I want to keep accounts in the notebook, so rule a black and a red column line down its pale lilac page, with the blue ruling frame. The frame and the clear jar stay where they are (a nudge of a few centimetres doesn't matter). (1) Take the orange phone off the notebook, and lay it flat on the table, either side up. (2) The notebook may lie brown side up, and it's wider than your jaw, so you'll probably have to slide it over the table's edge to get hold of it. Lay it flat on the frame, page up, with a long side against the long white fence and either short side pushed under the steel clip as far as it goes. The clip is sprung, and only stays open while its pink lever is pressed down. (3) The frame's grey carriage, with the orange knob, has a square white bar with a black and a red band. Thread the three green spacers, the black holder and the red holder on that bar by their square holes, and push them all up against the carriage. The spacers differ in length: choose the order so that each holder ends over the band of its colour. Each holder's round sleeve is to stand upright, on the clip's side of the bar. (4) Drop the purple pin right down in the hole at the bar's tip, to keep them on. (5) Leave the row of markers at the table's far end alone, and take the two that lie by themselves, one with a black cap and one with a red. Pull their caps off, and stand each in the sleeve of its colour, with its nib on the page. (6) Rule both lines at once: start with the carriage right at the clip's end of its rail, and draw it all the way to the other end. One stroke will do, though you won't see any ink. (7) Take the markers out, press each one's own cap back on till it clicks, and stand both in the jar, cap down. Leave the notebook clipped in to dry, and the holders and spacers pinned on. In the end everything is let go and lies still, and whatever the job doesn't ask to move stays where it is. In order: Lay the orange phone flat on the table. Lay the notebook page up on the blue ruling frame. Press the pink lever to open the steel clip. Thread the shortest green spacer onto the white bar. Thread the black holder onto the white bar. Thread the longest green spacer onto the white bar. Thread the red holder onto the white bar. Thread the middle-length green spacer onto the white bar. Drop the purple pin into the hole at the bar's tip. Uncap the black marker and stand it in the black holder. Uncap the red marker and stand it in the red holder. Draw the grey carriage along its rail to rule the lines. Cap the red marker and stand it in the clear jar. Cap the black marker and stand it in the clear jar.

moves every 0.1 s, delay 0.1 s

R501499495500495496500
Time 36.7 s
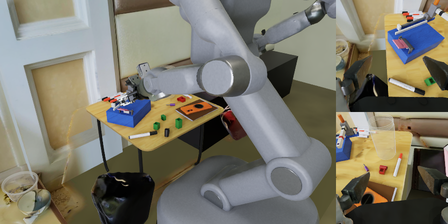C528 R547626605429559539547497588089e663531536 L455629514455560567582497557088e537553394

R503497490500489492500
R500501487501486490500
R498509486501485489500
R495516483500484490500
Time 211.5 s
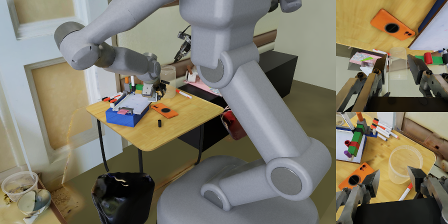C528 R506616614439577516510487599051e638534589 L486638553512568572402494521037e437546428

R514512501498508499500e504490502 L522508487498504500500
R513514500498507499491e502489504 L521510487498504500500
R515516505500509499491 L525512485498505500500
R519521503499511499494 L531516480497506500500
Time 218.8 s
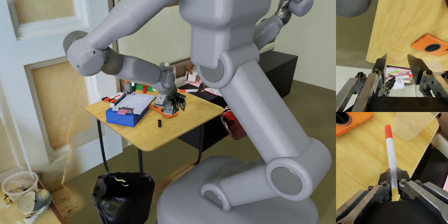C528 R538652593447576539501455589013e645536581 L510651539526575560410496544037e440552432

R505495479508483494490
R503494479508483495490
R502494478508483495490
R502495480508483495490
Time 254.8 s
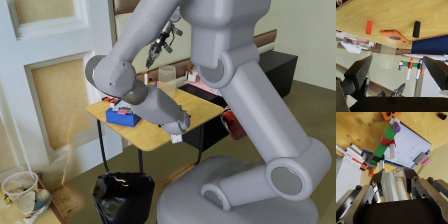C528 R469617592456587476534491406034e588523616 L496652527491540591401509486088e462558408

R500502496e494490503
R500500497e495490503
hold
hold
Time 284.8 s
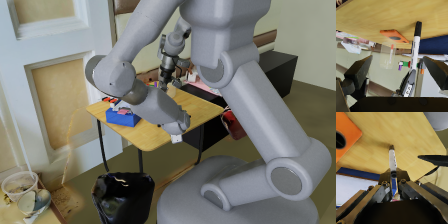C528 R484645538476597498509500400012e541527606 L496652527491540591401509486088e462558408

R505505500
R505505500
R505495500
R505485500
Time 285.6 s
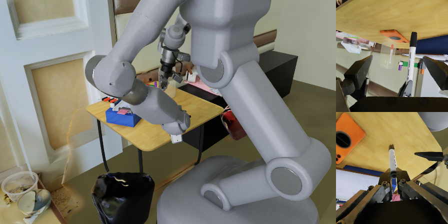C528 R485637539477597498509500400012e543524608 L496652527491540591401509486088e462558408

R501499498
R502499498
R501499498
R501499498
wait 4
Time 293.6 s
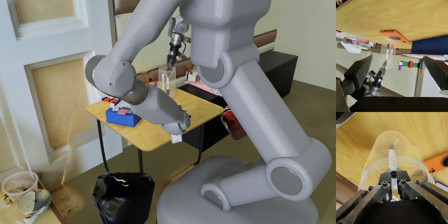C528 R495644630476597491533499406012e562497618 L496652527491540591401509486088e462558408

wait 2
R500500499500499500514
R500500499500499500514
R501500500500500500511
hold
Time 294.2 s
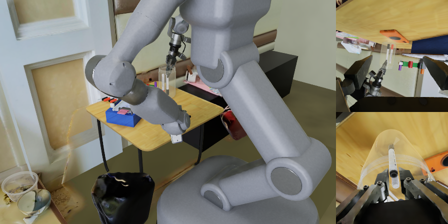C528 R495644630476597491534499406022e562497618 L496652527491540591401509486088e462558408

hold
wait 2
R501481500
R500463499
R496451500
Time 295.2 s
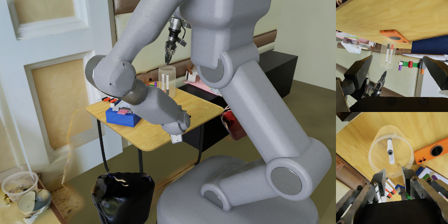C528 R493621628477597491534500406039e570481617 L496652527491540591401509486088e462558408

R487451487500500501533e515476495
R490469491500499501523
R494488496500499501511
hold
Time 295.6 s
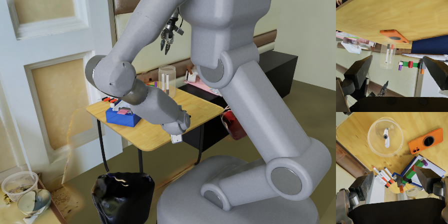C528 R489606624476597491534500406079e574473615 L496652527491540591401509486088e462558408

hold
hold
hold
hold
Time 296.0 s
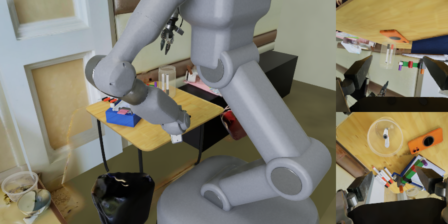C528 R490606624476597491534500406080e574473615 L496652527491540591401509486088e462558408

hold
hold
hold
hold
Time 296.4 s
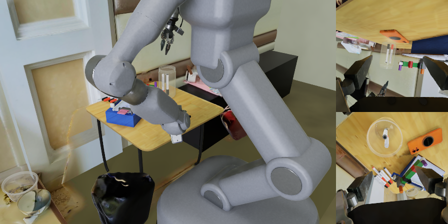C528 R490607624476597491534500406080e574473615 L496652527491540591401509486088e462558408

hold
hold
hold
hold
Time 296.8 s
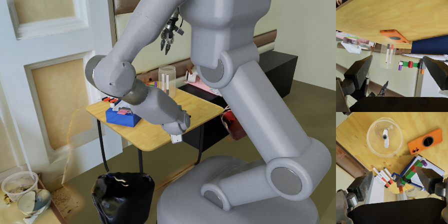C528 R490607624476597491534500406080e574473615 L496652527491540591401509486088e462558408

done
